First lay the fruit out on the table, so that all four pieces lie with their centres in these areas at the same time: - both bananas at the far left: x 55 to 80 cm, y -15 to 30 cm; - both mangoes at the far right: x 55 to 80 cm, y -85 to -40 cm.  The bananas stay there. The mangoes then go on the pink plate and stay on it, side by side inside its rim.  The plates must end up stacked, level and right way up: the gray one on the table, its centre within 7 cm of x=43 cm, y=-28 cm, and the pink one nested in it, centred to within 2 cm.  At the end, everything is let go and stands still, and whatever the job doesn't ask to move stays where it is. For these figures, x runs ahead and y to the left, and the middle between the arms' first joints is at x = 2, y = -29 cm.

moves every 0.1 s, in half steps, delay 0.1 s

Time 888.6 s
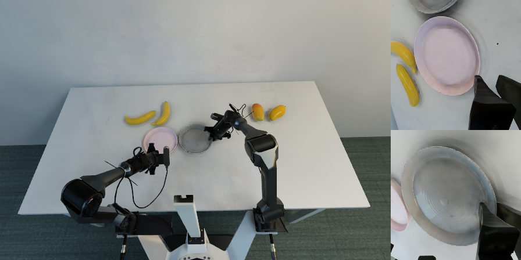C557 R512745393461592504591539489016 L443734363505587549502549413025

L506494510
L506492510
L508492510
L508492510
L506494508
L502496504
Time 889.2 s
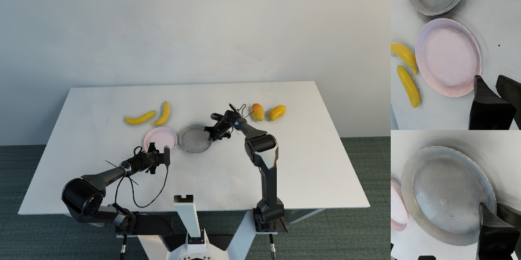C557 R512745393461592504592539489016 L444734363506586550502550413025

hold
hold
hold
R510476498504502502500 L503522512494498502500
R520454497510506504500 L505542524488498507500
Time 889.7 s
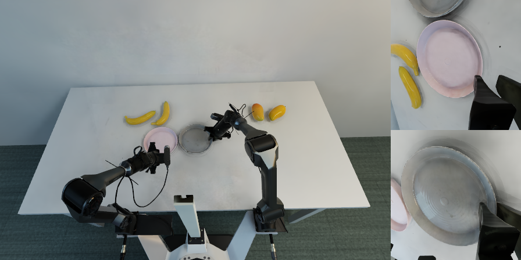C557 R512745393461592505592539489016 L444734364506586550501550413025

R536436502512510501500 L505554528484496509500
R549428512514516501500 L501554526484496509500
R561440527514522495506 L499538516488496507500
R570454535510526492506 L498522508494498504500
R576468540507530490508 L498510502498498502475
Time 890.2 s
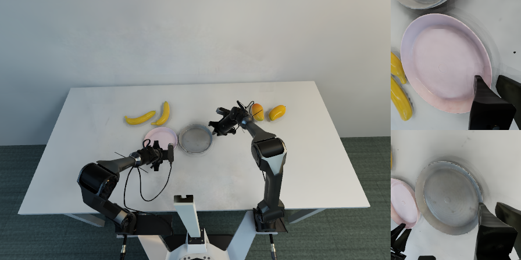C557 R518734395462591515591540486020 L445743369501591542501542409025

R578472548509532490506 L496504500498500502474
R581472550509532490508 L498502500498500500489
R581470552511532487506 L496502498
R581472552511532487508
R583476550509532490505
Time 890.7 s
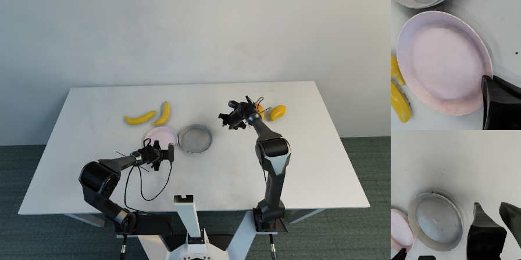C557 R532730403473593524590533472031 L445744369501591541501541409003

R584478546509532490508 L498486498504500500498
R586482544509534490506 L498472498508498496498
R588484540509534490508 L498454498514498493498
R588484540509534490506 L498442498518498491498
R590484538509532490508 L498436498520500491498
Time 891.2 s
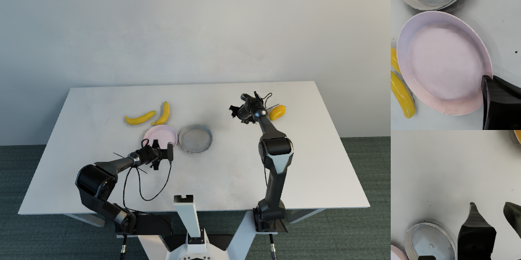C557 R549726413489593535584527454045 L445740369503589545503545411003

R590484536509532490506 L500434496520500491498
R592484534509532490508 L500456496512502493498
R592484532509534490506 L500478494506502498498
R594484529509534490508 L500494494
R593484527511534489506 L498496494
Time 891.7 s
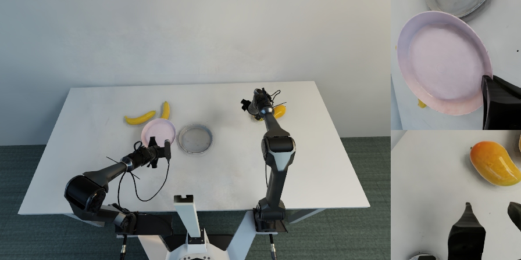C557 R567723420504591541576524439058 L445731370507584553505553415003

R595484523511532489508 L500496494
R595484521511532489506 L500496494
R595484521511532489508 L500498494
R595484519511532489506
R595484515511532489518
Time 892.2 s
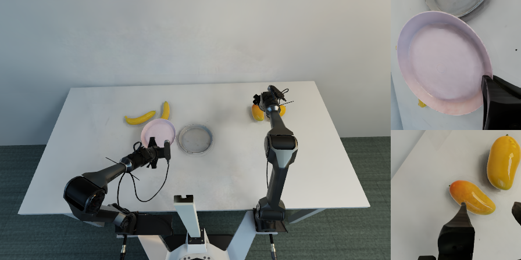C557 R585721425521588544563522426070 L445731369507584553505553415003

R595486513511532489516
R569490509510524494507
R560500507506520496500
R554506507506518496500
R553510509504518496500
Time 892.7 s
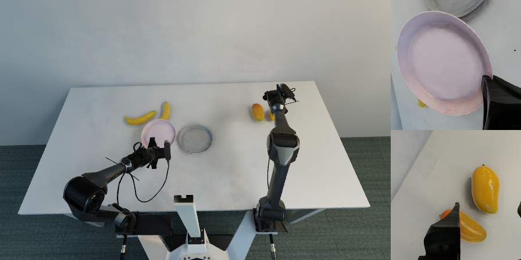C557 R599720427533584543551523417087 L445731369507584553505553415003

R544508506504514496500
R530510505502510498500
R522514503500506498500
R516514505
R516514503
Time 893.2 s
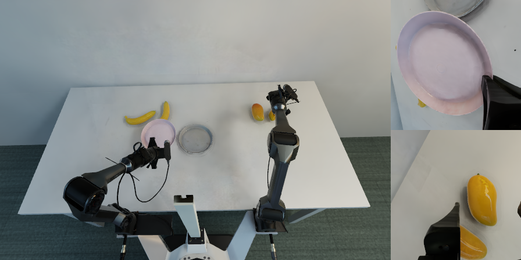C557 R604724429537583541547522414087 L445731369507584553505553416003

R516514503500506500500
R516512505
R516512505
R514508501
R514502499
